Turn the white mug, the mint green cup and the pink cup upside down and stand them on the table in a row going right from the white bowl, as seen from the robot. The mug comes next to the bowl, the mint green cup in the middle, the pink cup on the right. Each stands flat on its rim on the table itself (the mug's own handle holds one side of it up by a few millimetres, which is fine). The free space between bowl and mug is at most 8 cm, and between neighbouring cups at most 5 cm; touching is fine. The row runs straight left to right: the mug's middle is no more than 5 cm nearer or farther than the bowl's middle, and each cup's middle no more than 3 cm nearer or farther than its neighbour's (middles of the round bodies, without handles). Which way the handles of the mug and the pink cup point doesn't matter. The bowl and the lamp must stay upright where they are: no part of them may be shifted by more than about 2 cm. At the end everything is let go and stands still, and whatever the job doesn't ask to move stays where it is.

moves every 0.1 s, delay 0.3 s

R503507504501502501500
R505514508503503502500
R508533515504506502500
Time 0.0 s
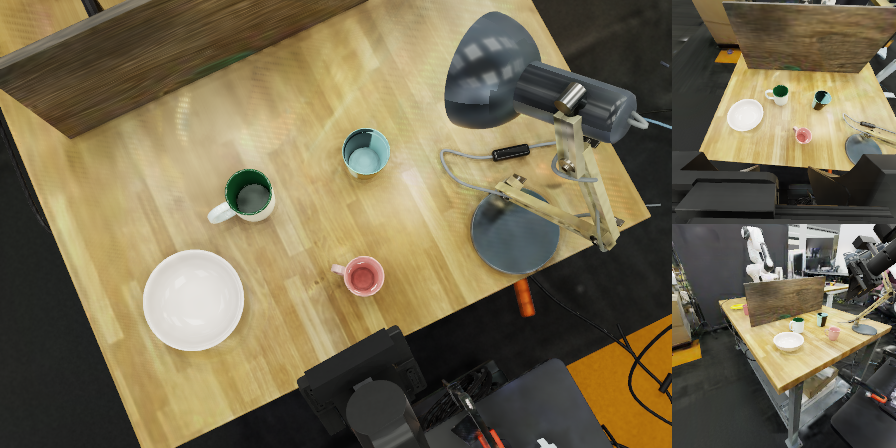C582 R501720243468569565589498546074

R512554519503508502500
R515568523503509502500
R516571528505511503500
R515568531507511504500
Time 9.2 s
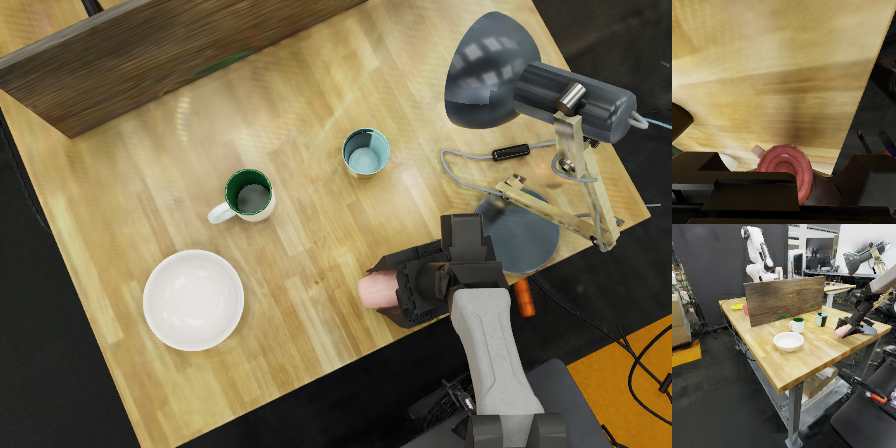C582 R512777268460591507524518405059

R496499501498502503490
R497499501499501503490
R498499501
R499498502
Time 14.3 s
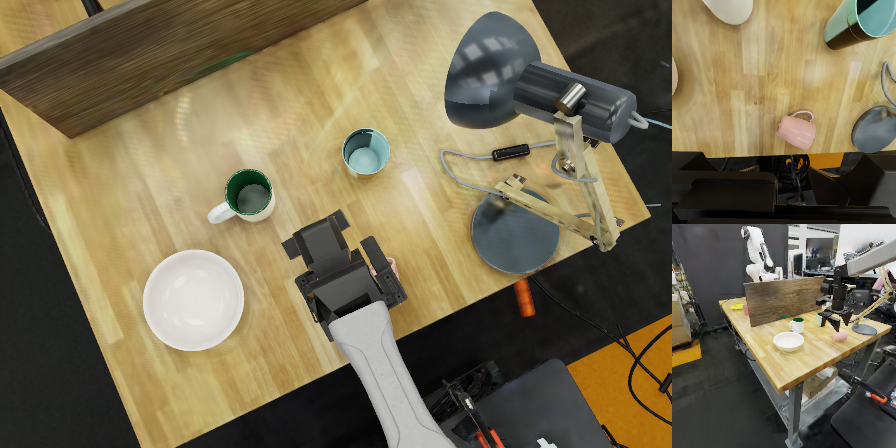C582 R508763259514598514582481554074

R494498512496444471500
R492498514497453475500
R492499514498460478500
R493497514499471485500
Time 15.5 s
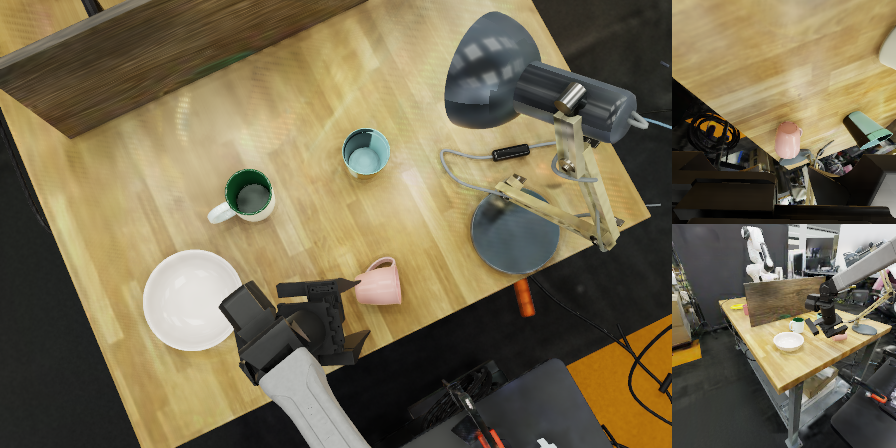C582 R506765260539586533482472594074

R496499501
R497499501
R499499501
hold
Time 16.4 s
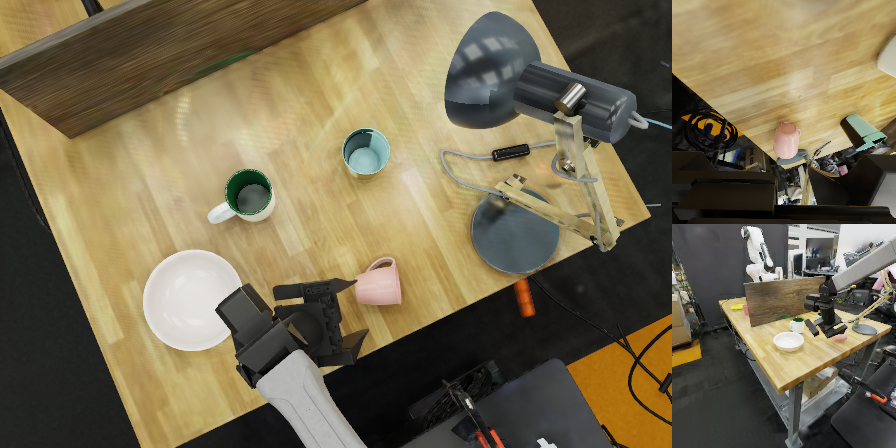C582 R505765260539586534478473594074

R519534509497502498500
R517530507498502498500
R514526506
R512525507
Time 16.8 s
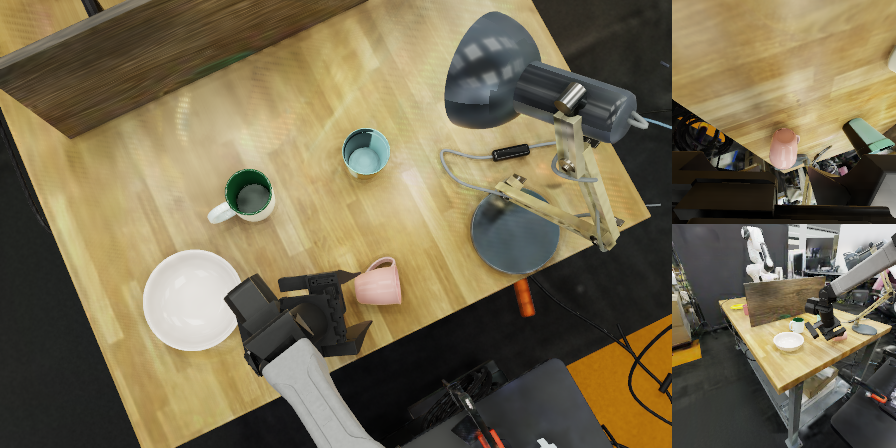C582 R507771264540586533479473594074

R513525506
R515525505
R512519504499500500500
R507513505500500500500
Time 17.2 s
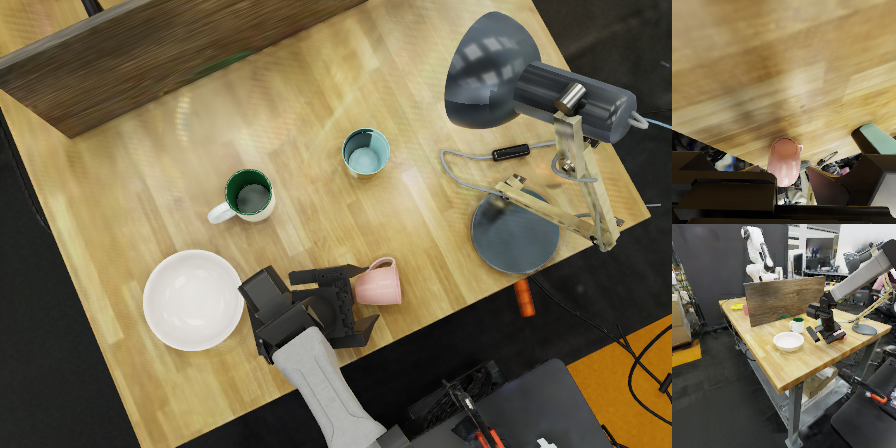C582 R510777266540585533479474594074

R505509503
R503508501
R505508499
R506508498
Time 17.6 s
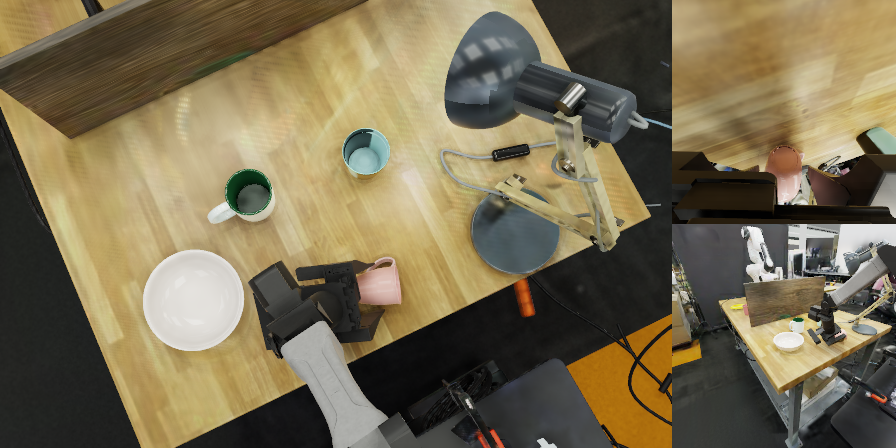C582 R512781268540585534479473594074

R506508498
R506508497
R506507497
R505504498
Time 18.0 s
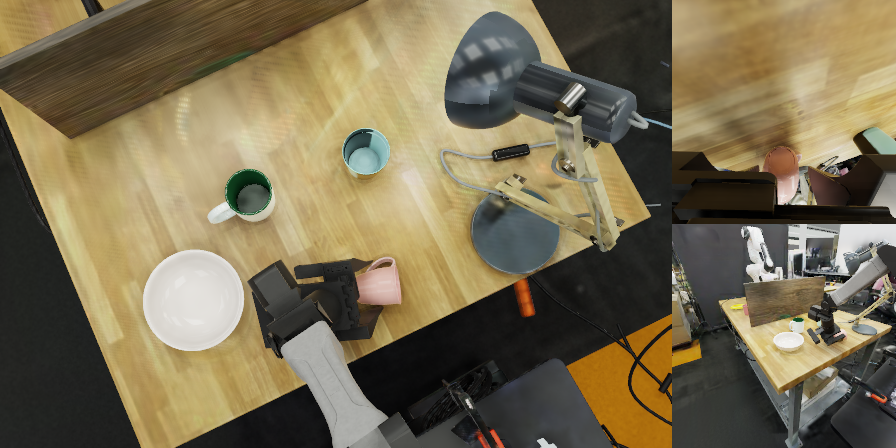C582 R512781269539585535479472594074

R503502498
hold
hold
hold
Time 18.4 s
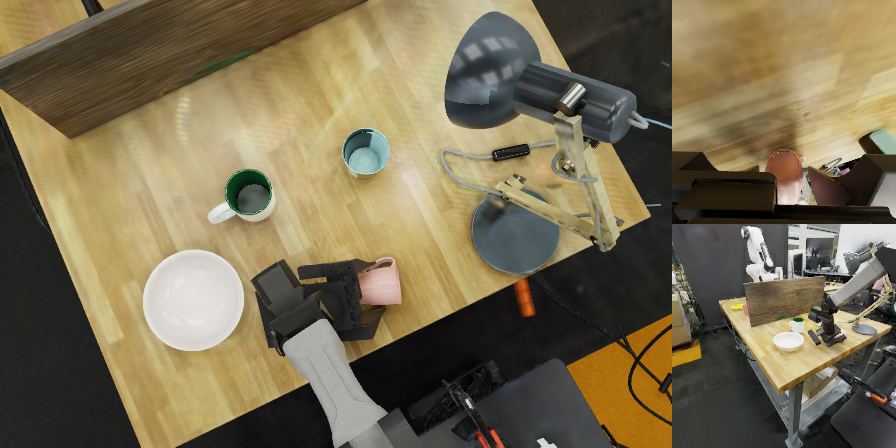C582 R513783268540585533479473594074

hold
hold
R499500500500500501460
R499500500500500501460
R499500500500500501460
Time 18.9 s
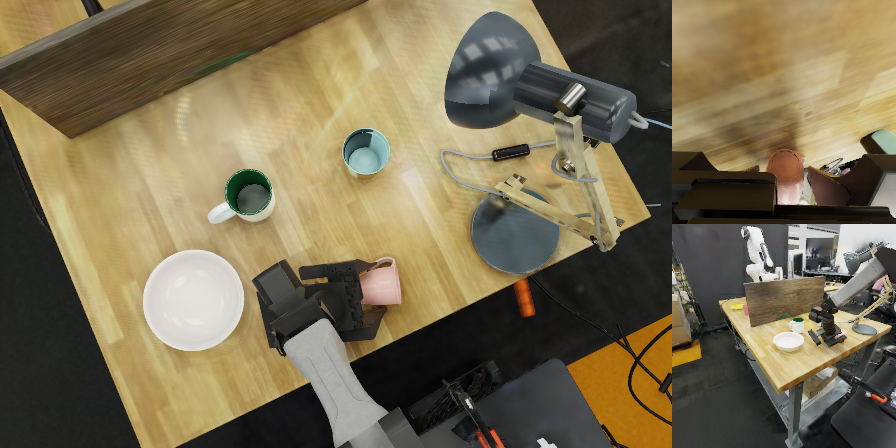C582 R513783268540585533479474594074

R499500500500500501460
R499500500500500501460
R499500500500500501460
R499489500500501502490
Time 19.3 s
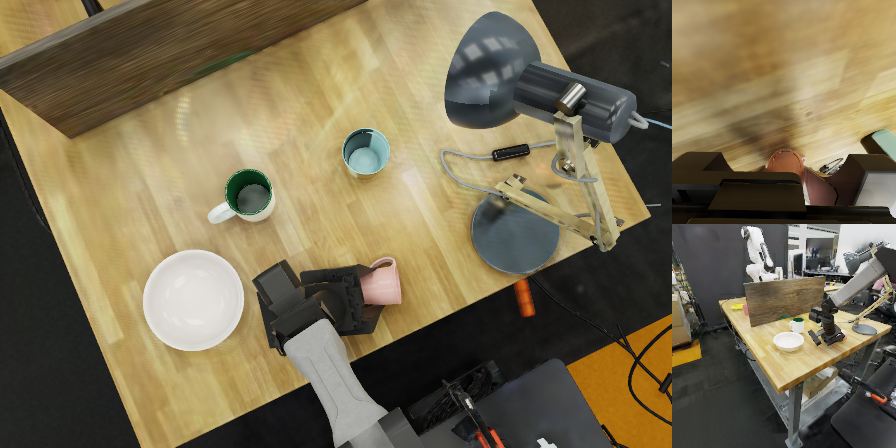C582 R513783268540585533479474594055

R499479500500502503490
R500473501503508514490
R500468501505515524490
R500461507510522537490
R498458512514527544490
R495462519516528549490
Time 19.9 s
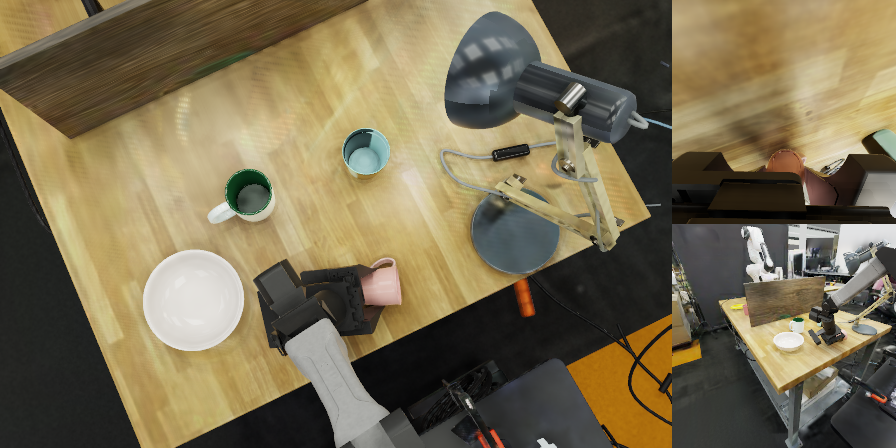C582 R514783268538587532483473595055

R490467525518527552490
R487471530519525554490
R485471533521523555490
R483474539521520555490
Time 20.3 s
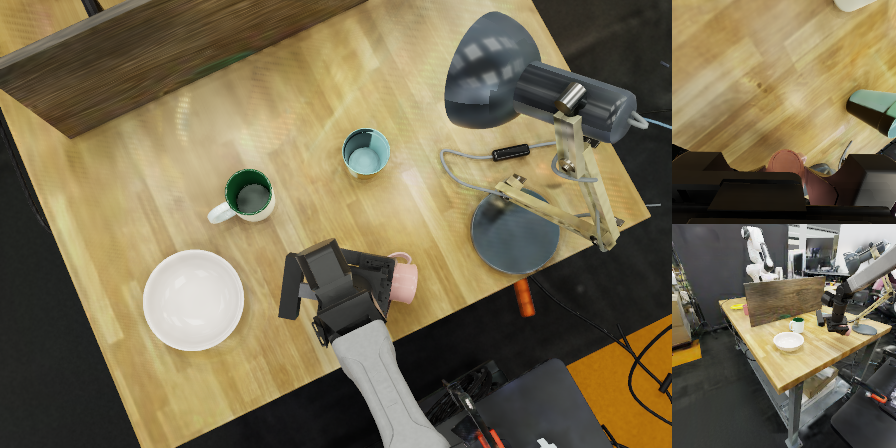C582 R518773272509593536526463589055

R482475544523517555490
R482474550524511554490
R483471553526507553490
R484468559528502548490
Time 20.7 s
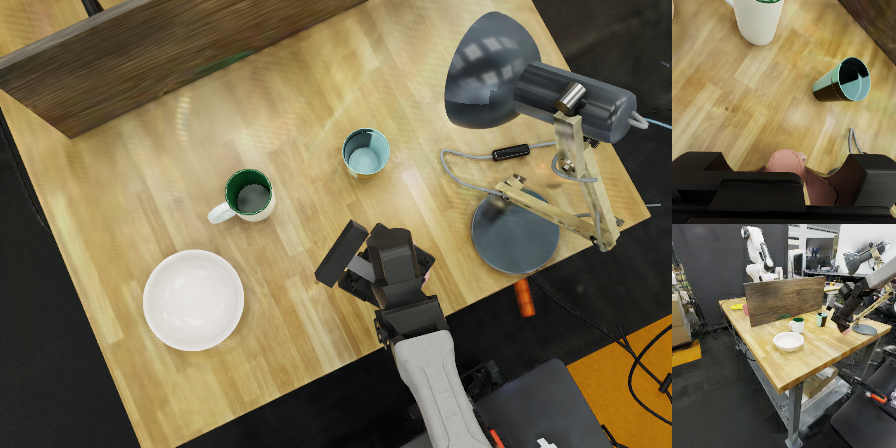C582 R520774277483586549560470574055

R485473562528497544490
R486485552523494535490
R488491543519492527490
R488487533516493518490
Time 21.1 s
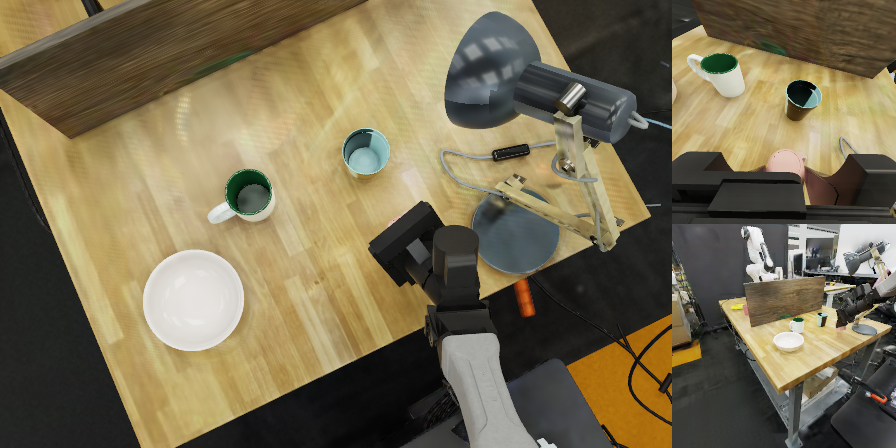C582 R521772291457559569580488559055

R488482528514494512490
R489482518510495508490
R491482514508496505490
R493482512506497504490
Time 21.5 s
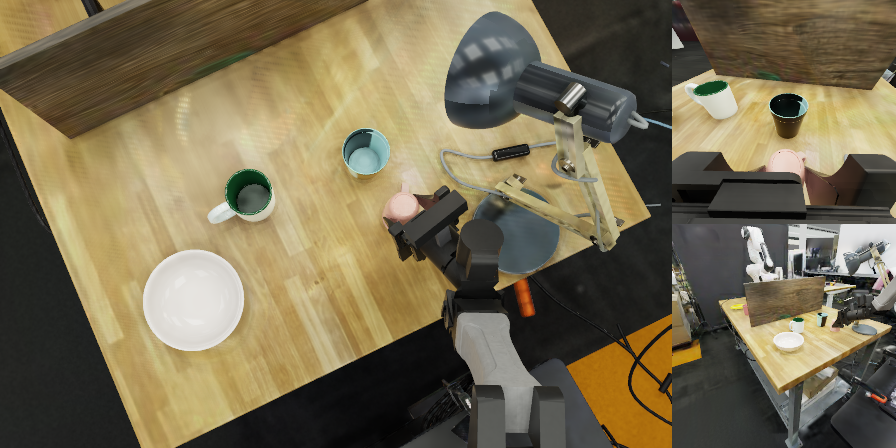C582 R521777300444538574580500560055

R495482511505498503490
R495482511505498503490
R495483511505498503490
R496484510505498502490
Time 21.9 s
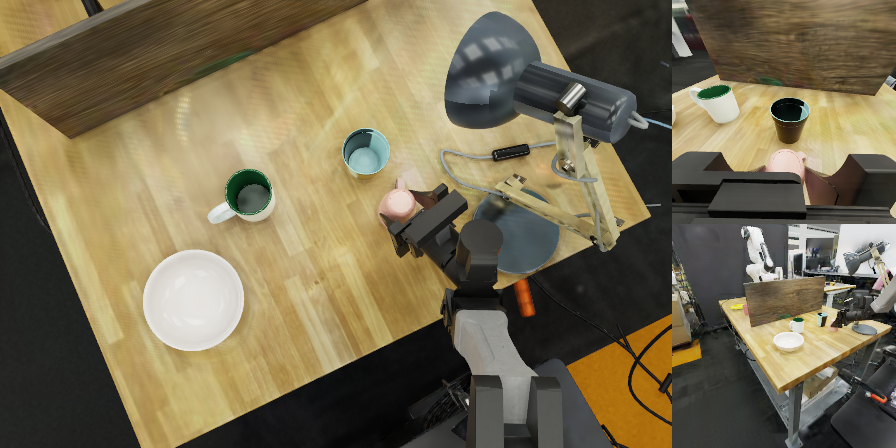C582 R520777302442534574579500562055

R497490506503499502490
R498497501
hold
R500502499
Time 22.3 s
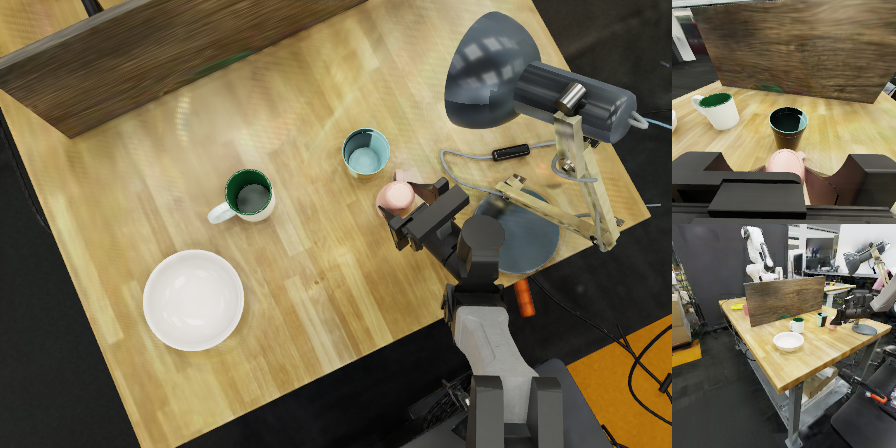C582 R519773304440529575578499563055

R500502499
R500502499
R500502499
R500502499
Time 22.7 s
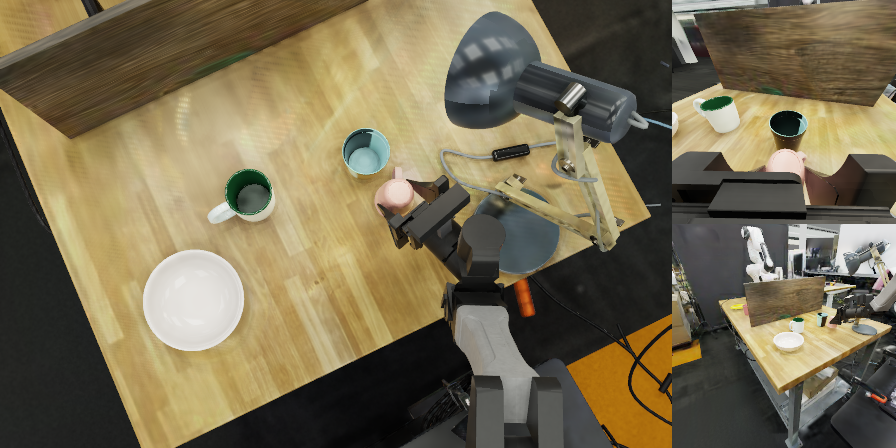C582 R519773305440528574578500563055

R501502499
R501502499
R500502499
R500502499
R500512498
R500523496498500500490
R500523497
R500517498500500500490
R500506500
R501506499
R501506497
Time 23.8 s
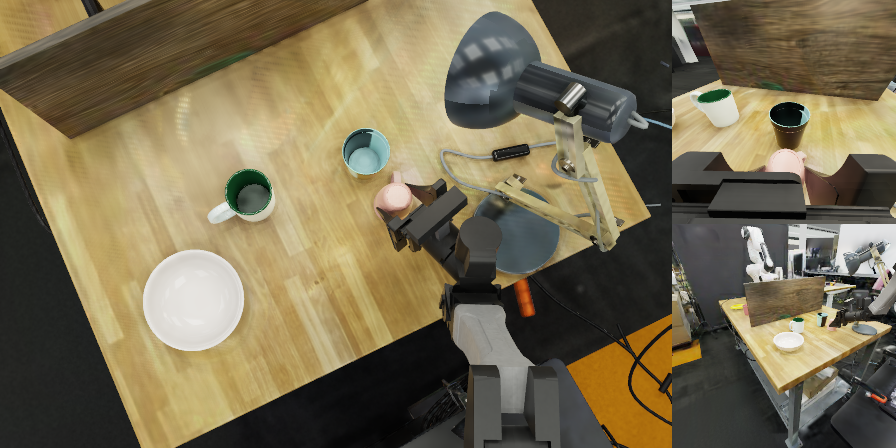C582 R518778304439529574577500563055

R501506497
R500506497498500500521
R500506497498500499521
R500506497498500499520
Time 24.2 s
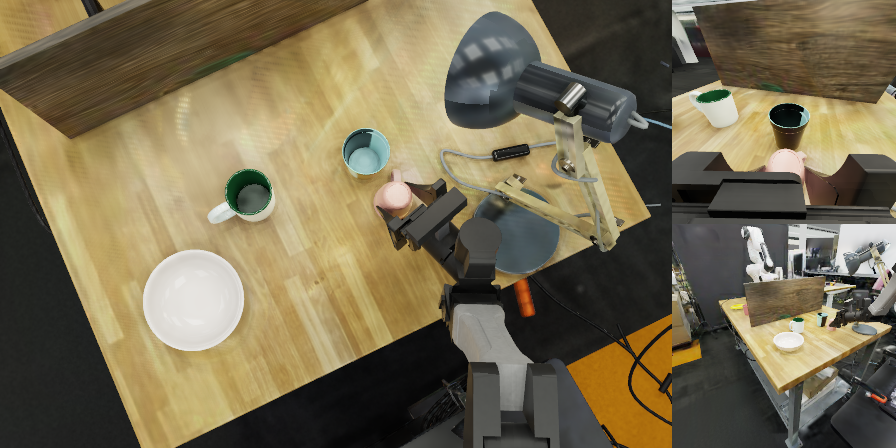C582 R518778305439527575577499563055

R500505497
R501504497
R501504497
R501504497
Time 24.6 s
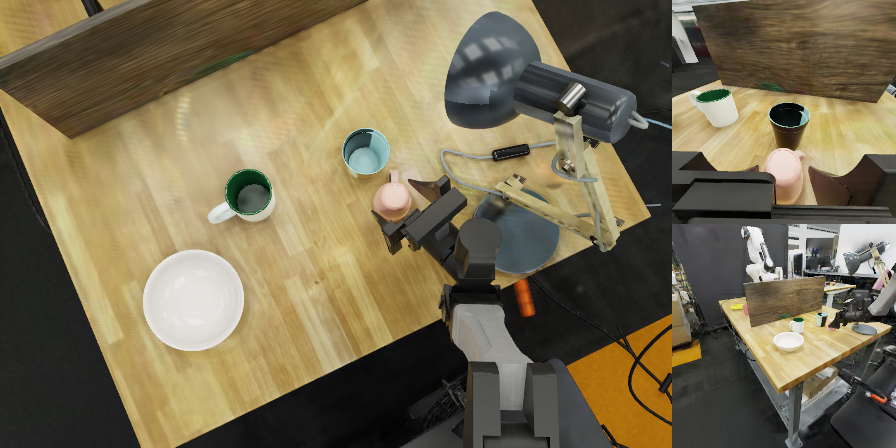C582 R518778305439528574577499563075

R501504497
R500504497
R500504497
R501504498
R501502499
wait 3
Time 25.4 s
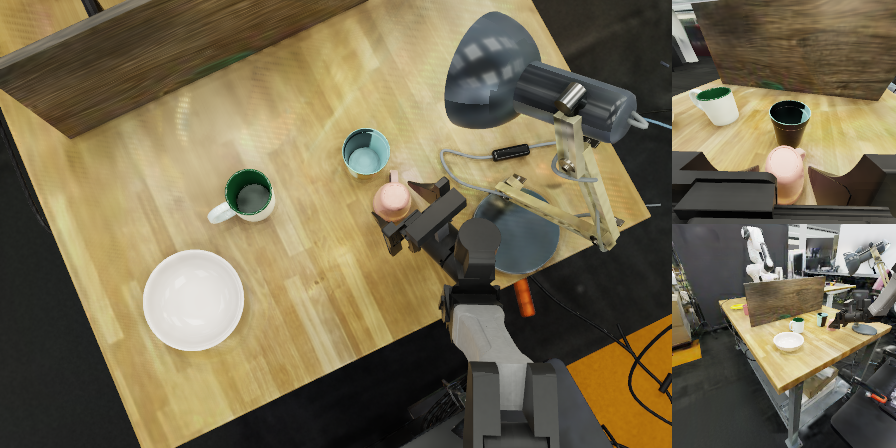C582 R518779304439529574577500564074

hold
R507495493
R514492486
R521487477
R526474477504500500500
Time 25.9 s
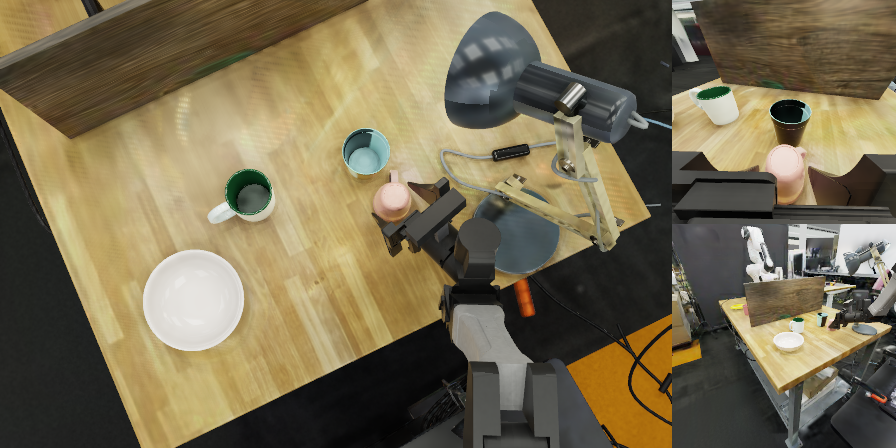C582 R518780303439530574577500564074

R519451484506498500500
R509437491507496499500
R489424496507491499500
R476420496506488498500
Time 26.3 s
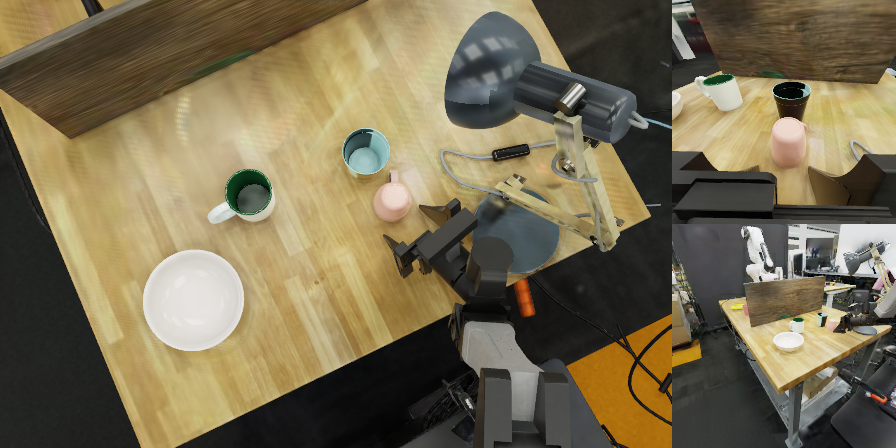C582 R525783294441535573579504562074

R456439495502482498500
R440458498498478498500
R427478502498475498500
R421490502497474498500
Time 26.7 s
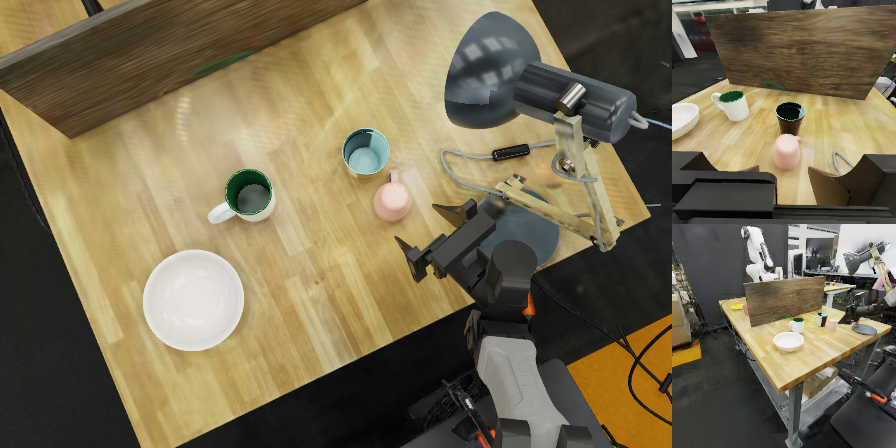C582 R524763293438533571575499566074

R424506504497476499500
R430520504496479499500
R444524502496483500500
R454519503498486500500
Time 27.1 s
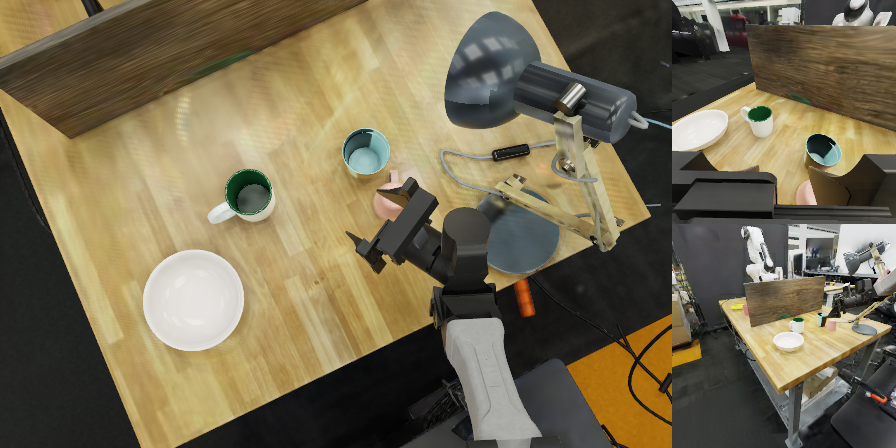C582 R503757295425535556559497581074

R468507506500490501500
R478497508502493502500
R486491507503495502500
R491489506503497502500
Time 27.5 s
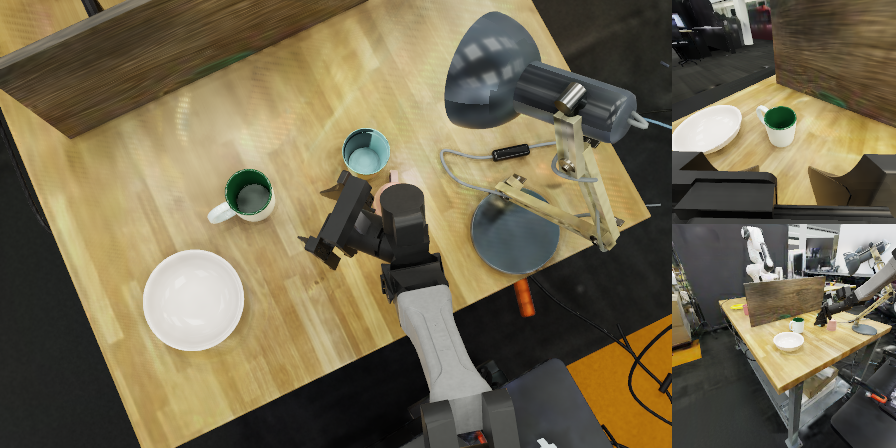C582 R485768295418540540544501590074

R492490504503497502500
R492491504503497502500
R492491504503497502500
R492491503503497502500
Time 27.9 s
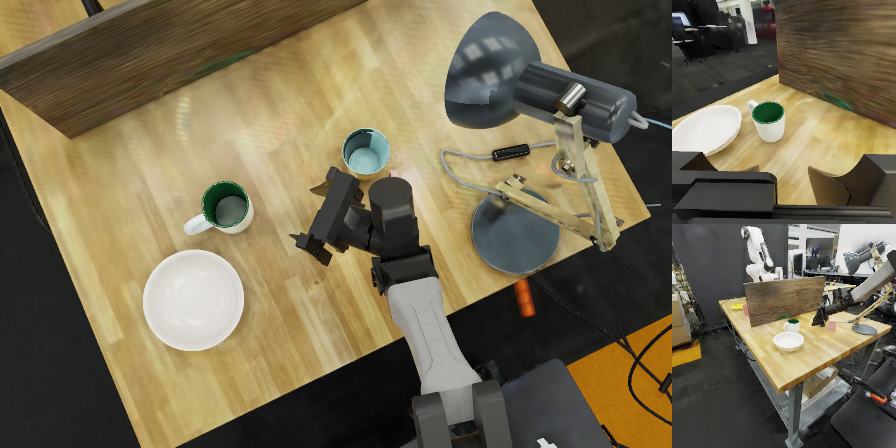C582 R483769296417540538542501591074

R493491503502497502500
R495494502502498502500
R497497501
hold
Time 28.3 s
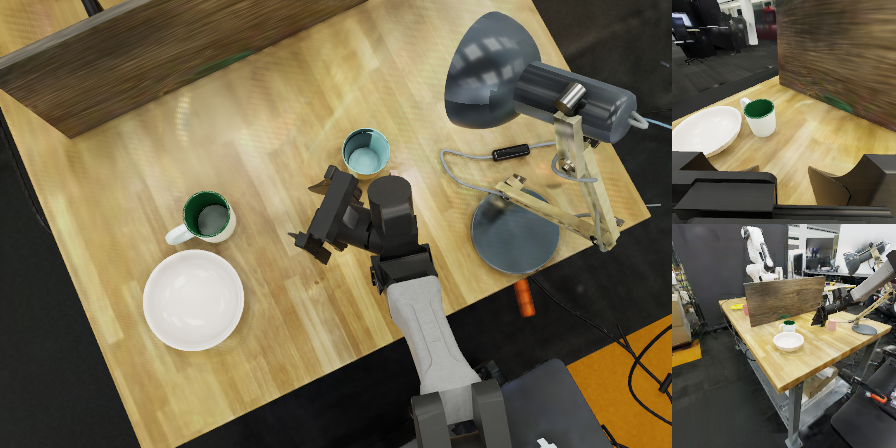C582 R482767297416538538541500591074

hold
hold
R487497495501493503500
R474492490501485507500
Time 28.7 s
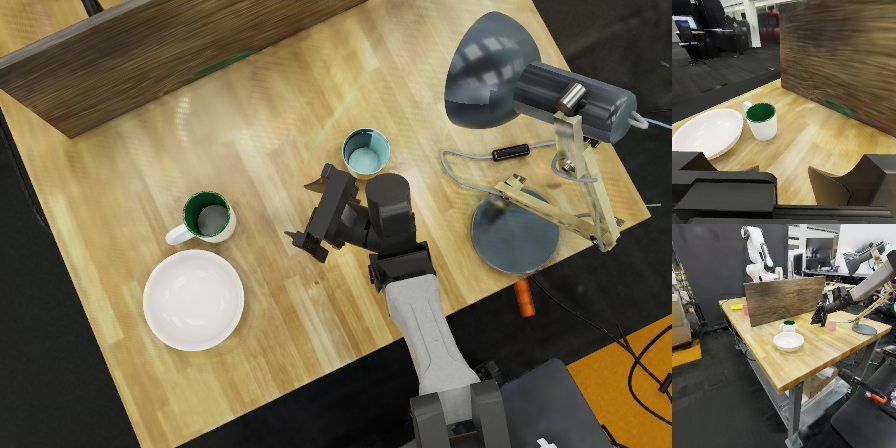C582 R481767297415537537540500592074

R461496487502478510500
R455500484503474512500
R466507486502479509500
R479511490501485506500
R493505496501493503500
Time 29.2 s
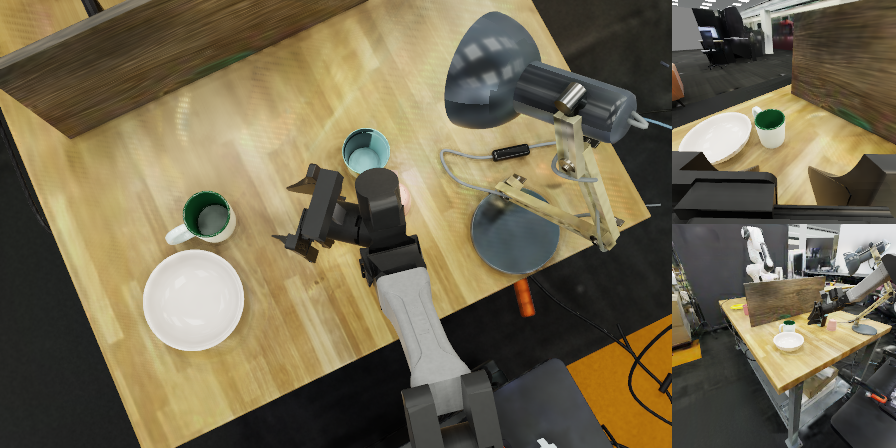C582 R473766296408531525527501596074

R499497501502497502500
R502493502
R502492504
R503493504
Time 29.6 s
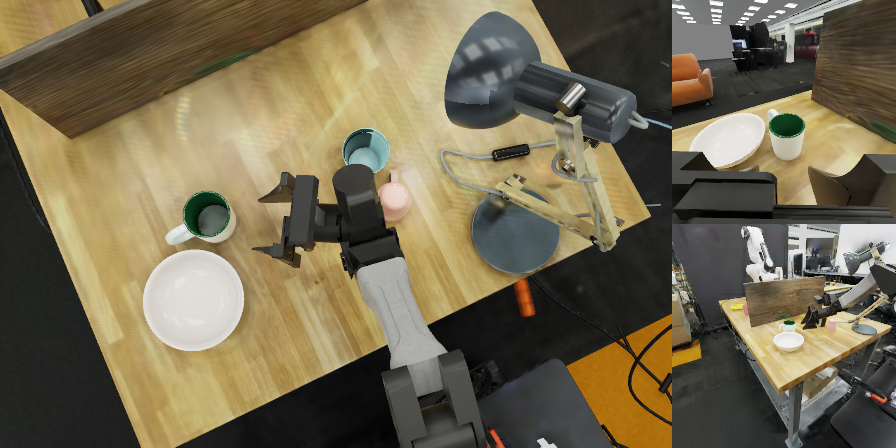C582 R465771292404525511512503599074

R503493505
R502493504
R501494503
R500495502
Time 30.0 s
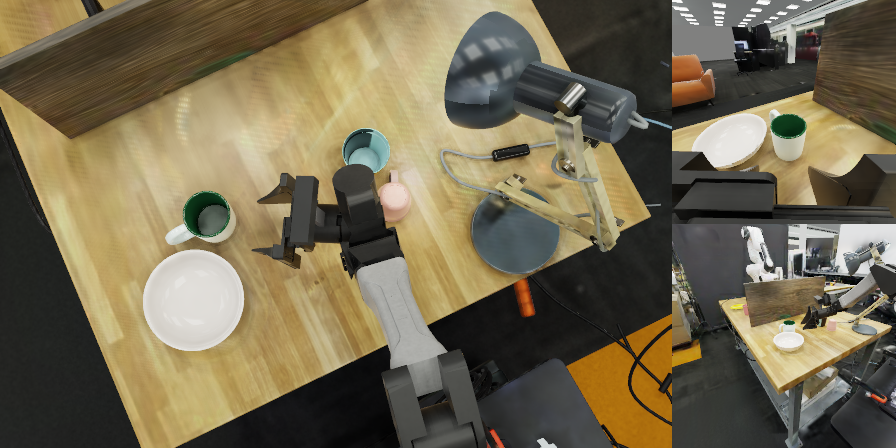C582 R465771292404525510511503599074

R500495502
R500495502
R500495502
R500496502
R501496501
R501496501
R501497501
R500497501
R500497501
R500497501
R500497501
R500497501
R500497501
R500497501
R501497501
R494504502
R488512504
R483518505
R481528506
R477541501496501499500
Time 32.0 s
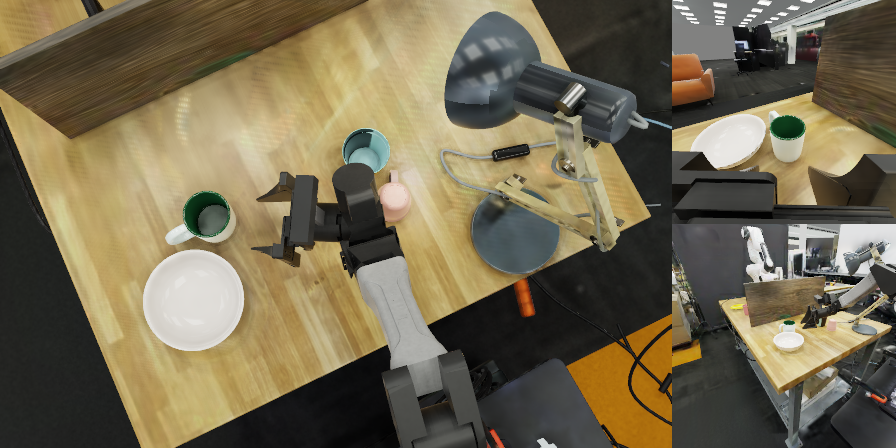C582 R465769293403524510511500599074

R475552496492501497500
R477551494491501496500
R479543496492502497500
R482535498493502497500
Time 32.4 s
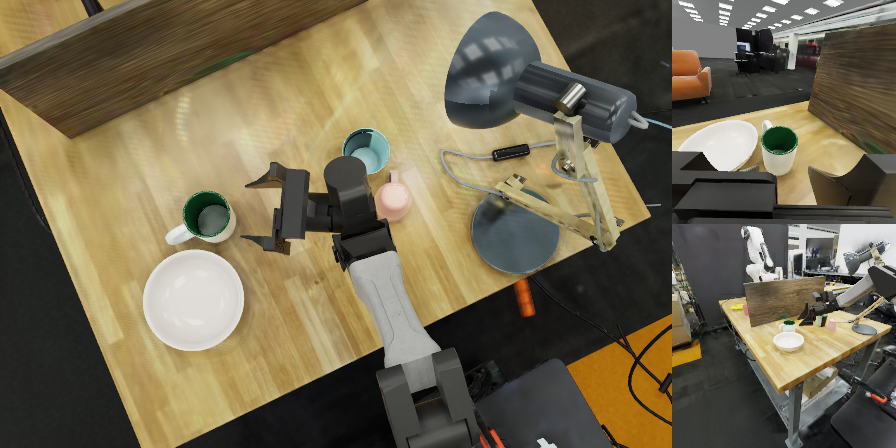C582 R460767296403520510509494599074

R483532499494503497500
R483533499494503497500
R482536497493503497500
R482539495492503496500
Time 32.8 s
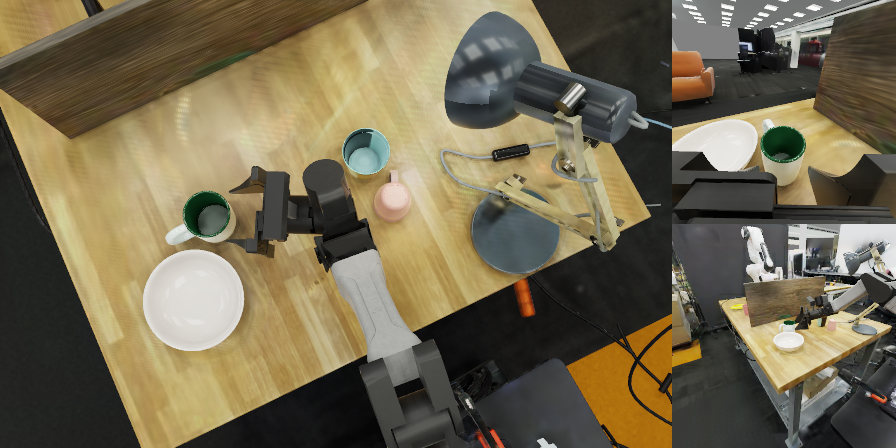C582 R454772296403521508508495600074

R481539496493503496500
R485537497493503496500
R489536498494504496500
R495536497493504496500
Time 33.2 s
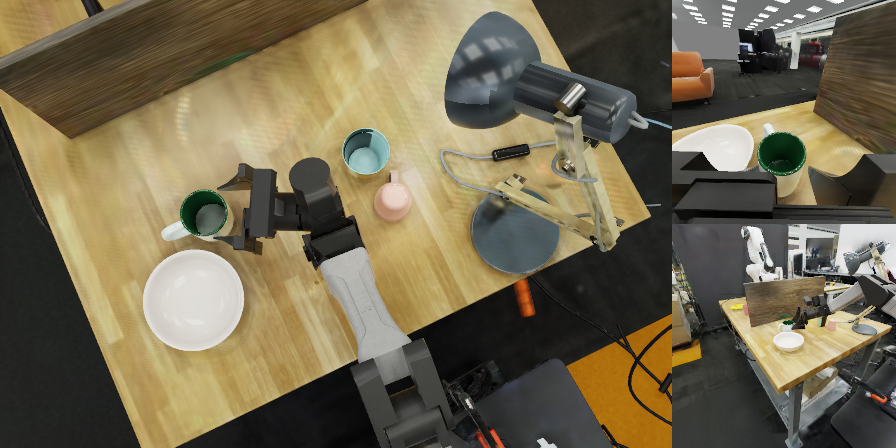C582 R448772297402520508507495600074

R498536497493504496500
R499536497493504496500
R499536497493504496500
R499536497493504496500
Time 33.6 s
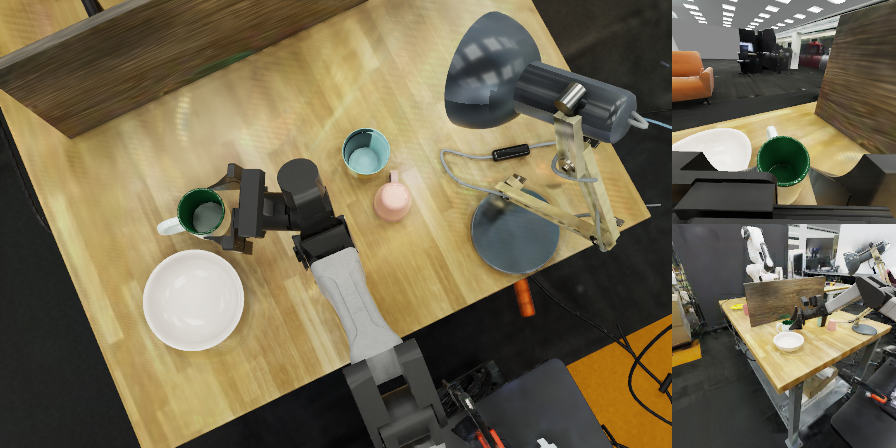C582 R446772297402520508507495600074

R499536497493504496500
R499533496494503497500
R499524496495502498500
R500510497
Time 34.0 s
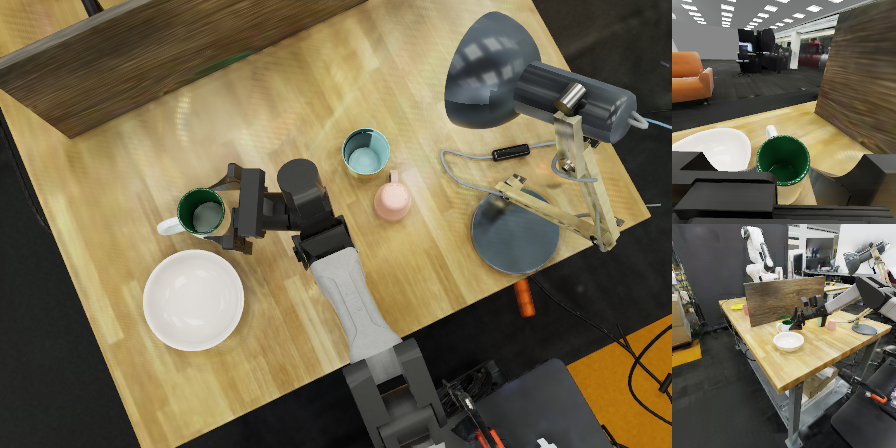C582 R446775297403521509509497600074

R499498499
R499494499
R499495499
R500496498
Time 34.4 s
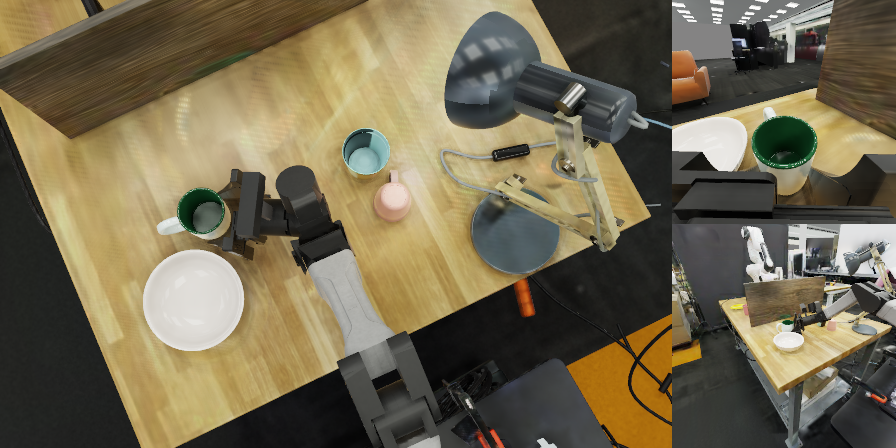C582 R446782296404525511511501599074

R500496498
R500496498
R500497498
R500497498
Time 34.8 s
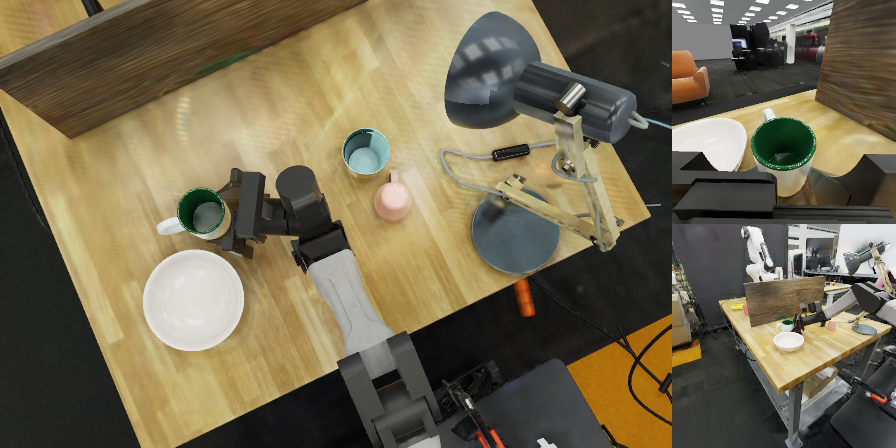C582 R446782297404524511511501599074

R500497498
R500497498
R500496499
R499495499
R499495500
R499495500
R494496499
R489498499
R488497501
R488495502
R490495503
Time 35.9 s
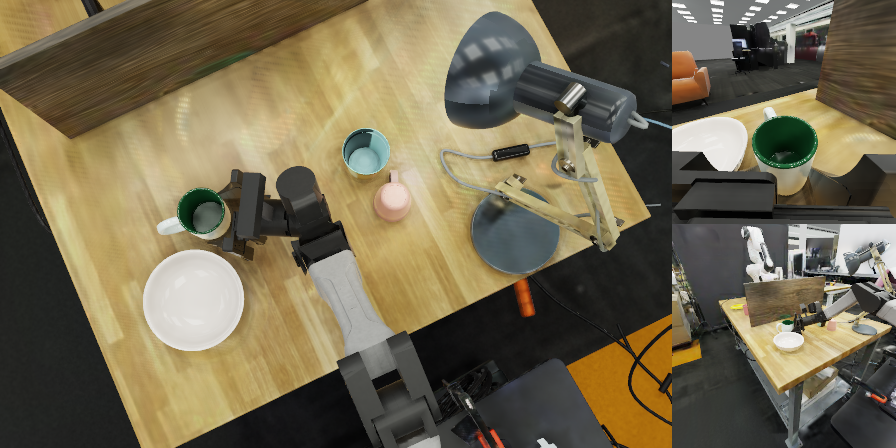C582 R446782296404524511511501599074

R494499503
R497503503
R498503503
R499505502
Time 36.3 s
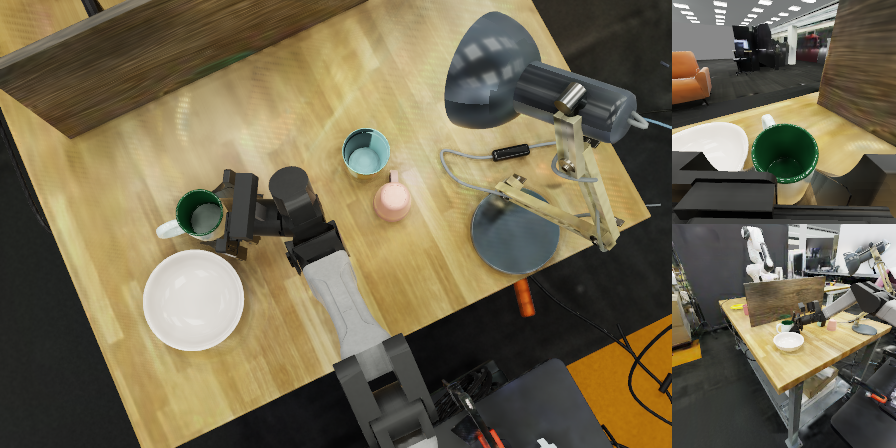C582 R443780296403523510510500599074

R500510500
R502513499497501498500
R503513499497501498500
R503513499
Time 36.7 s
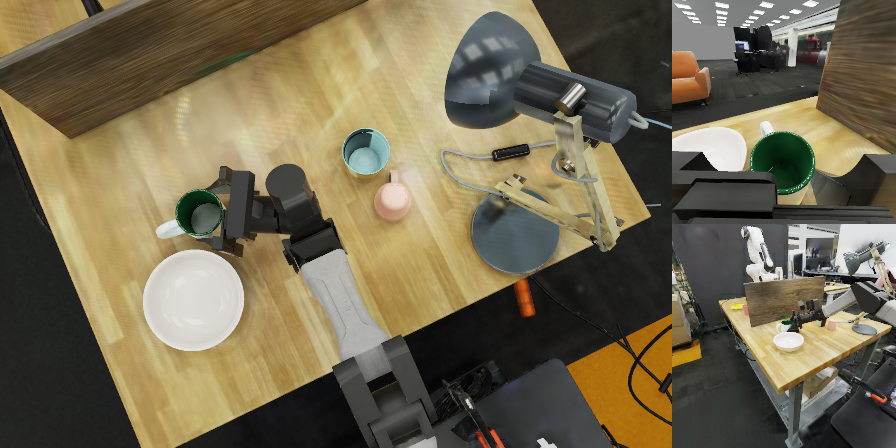C582 R442778297403522510510498600074

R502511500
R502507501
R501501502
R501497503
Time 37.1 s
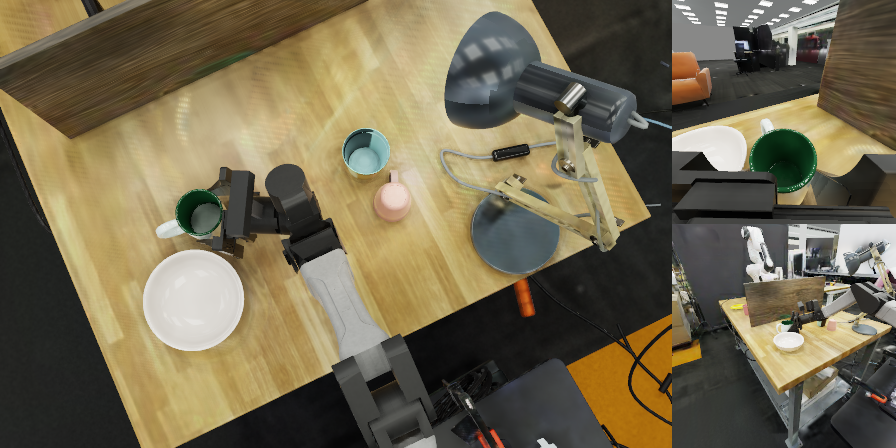C582 R442780296403523509510500600074

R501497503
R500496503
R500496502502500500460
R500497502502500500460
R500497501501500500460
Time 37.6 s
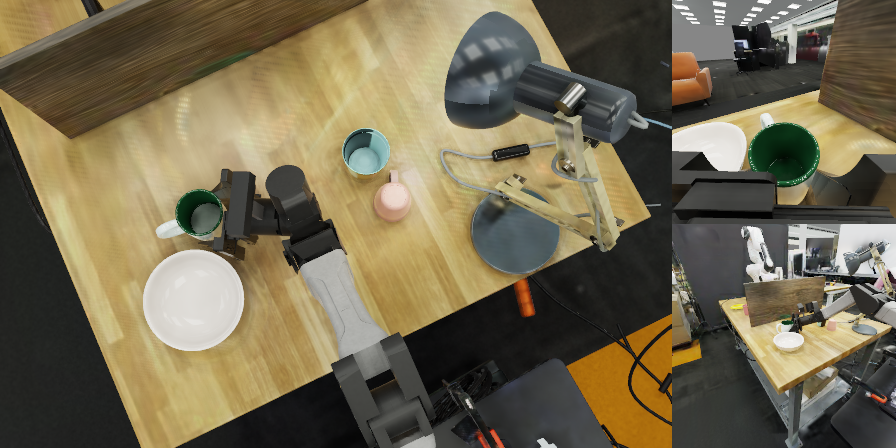C582 R442782296403524509510502599074

R500497501501500500460
R501498501501500500460
R503489502500501500490
R505479502499502500490
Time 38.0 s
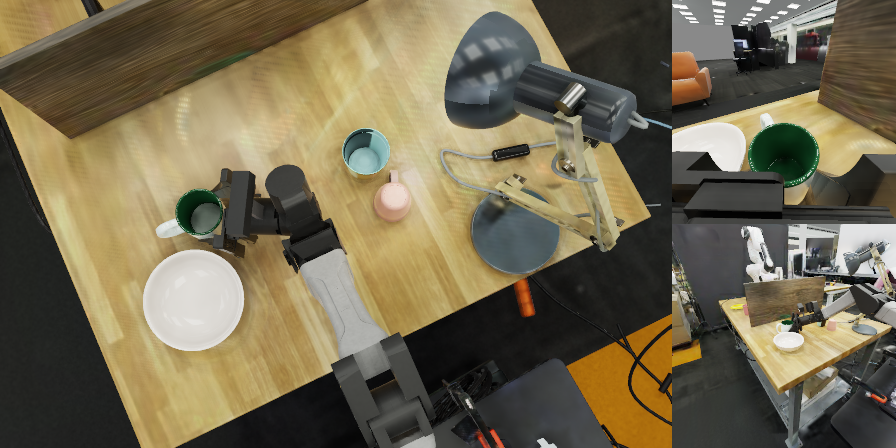C582 R442781296403524510510502599069

R515472503490507498490
R524465503481513496490
R539460502469520494490
R551456502462526494490
R557454501459530495490
R556452499459532496490
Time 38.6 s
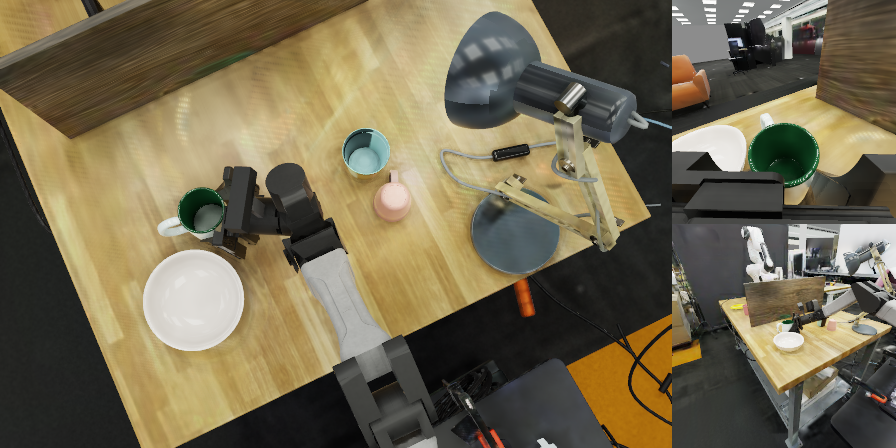C582 R446780296406531513519516597069

R550453493460532498490
R544454487461532499490
R539457480462533500490
R538460477462533500490
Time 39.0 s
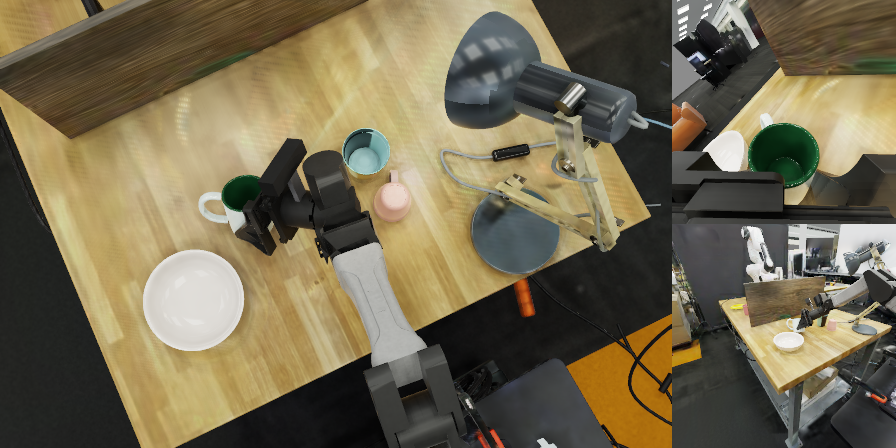C582 R463777297415547524547546575069

R536464474462535500490
R537467474463536500490
R538472470465537499490
R537475467466538499490
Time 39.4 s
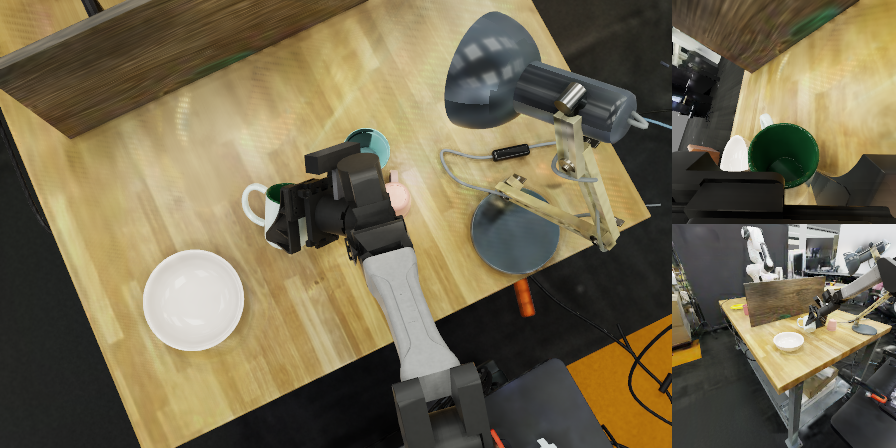C582 R477774291428563528569564533068

R532479464469536499490
R527482464472534499490
R519485468478529499490
R514487471482524500490
